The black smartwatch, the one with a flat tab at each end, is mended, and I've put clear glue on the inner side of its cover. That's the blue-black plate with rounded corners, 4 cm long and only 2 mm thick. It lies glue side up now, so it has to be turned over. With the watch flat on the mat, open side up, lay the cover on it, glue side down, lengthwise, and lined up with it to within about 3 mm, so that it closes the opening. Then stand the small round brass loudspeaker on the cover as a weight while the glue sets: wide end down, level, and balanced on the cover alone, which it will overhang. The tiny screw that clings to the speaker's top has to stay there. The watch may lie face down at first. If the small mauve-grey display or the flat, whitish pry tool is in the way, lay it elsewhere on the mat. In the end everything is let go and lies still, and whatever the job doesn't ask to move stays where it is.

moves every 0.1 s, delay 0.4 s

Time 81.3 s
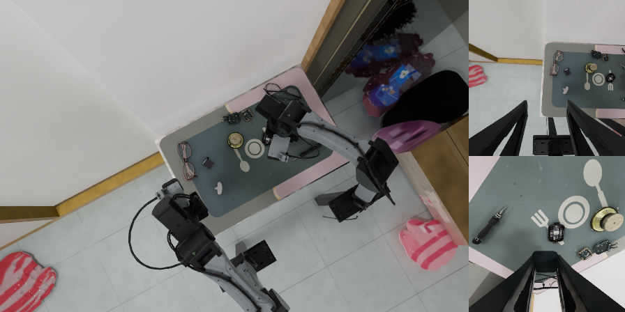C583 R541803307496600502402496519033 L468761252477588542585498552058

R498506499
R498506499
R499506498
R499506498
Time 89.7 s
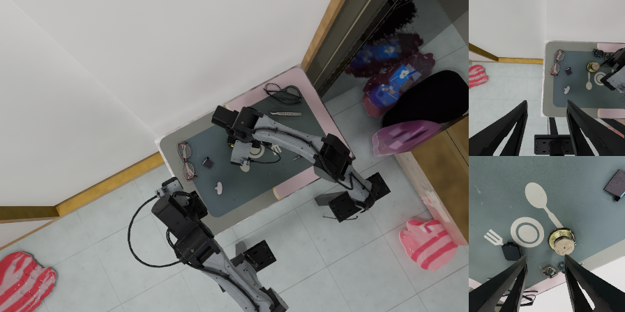C583 R512809304501600500402501519055 L467762253477588540586499552058

R494492502
R494492502
R494493501
R495493501
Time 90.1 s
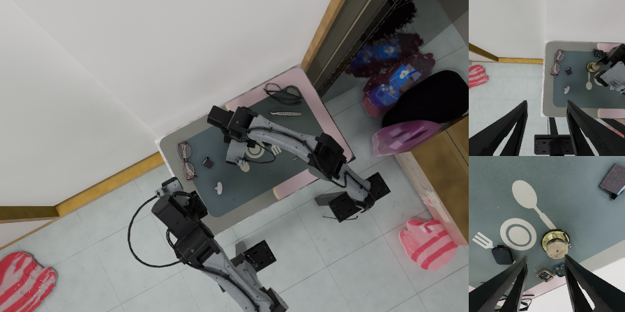C583 R510811304501600500402501520055 L467762253477588540586499552058

R495494501
R495494501
R495494501
R495494501
R495494501
R496495500
R498496500
hold
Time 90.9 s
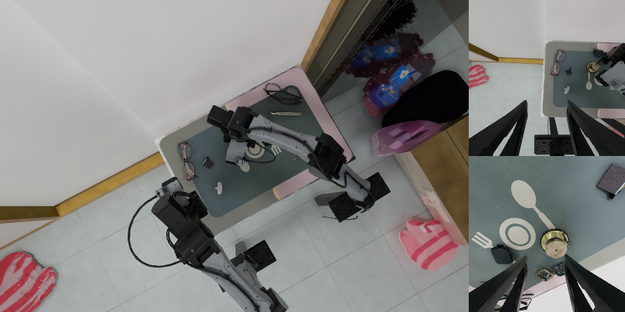C583 R510811305501600500402501520055 L467762253477588540586499552058

hold
hold
hold
R497506499500500499500
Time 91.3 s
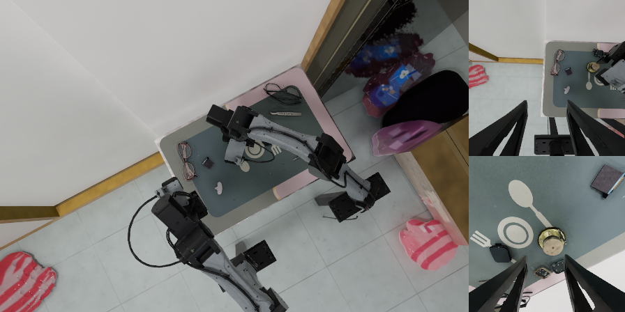C583 R509809305499600501402499520055 L467762253477588540586499552058

R495511499
R494514499
R495511500
R495507501
R494506502
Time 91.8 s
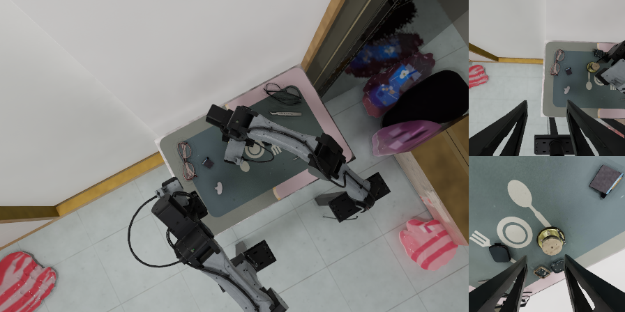C583 R508810305500600501402499520055 L467762253477588540586499552058

R493506502
R494508502
R494508502
R495506502
